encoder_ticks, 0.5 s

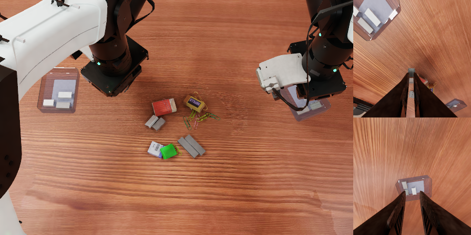R joints 7 105 74 -57 1 -98, 337 -219 72, 4 -1 -100, 97 24 4, 29. L joints -22 110 80 -57 1 -72, 337 116 69, 3 -3 -100, 78 -63 4, 12. Camera 12 15 701, 38 0 -92, 2 -100 1
2124,3246,2893,1397,2062,936,29,1801,3305,2956,1397,2063,1225,12

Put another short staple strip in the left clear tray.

2271,3278,2963,1373,2046,1324,30,1963,3256,2905,1418,2060,1124,5
